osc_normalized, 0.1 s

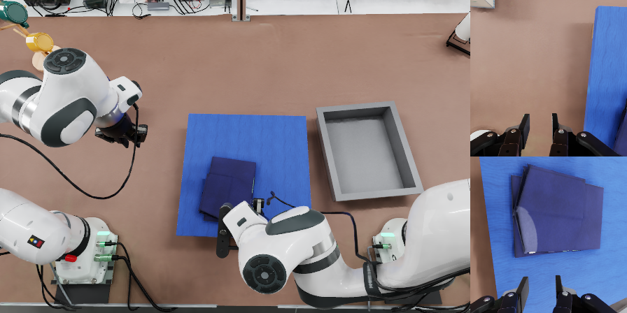R 47 -31 206, 44 -1 -90, 90 -7 44, 36. L 240 320 271, 0 0 -100, 2 -100 0, 30. Camera -101 11 1037, 37 2 -93, 1 -100 -2

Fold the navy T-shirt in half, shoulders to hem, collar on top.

[0.011, -0.090, 0.082, 0.004, 0.126, -0.059, 0.20, 0.000, 0.000, 0.000, 0.000, 0.000, 0.000, 0.31]
